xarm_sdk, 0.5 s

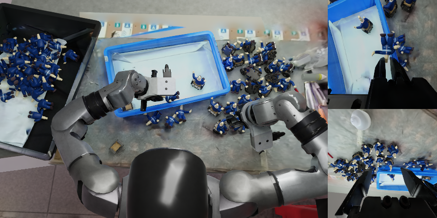R 225 -190 133, 23 9 -97, -35 94 1, 63. L 294 29 89, 10 -47 -88, -99 2 -13, 11. Camera -13 6 899, 31 2 -95, 4 -100 0
right.set_servo_cartesian([224.9, -190.1, 133.0, 179.6, 14.2, -159.4])
right.set_gripper_position(654)
left.set_servo_cartesian([294.2, 29.2, 88.9, -171.8, -27.6, -95.1])
left.set_gripper_position(111)

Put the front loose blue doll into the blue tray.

right.set_servo_cartesian([224.7, -190.0, 132.9, 179.5, 14.1, -159.3])
right.set_gripper_position(663)
left.set_servo_cartesian([346.7, 32.8, 23.4, -170.8, -26.9, -96.9])
left.set_gripper_position(0)
